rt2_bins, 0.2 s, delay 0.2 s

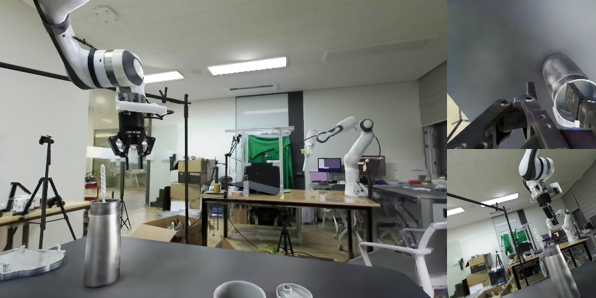R 580 205 337, 2 -8 -100, -88 47 -6, 37. Camera 86 -321 333, 91 41 8, 42 -91 0

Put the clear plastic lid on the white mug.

0 133 97 110 129 129 123 149
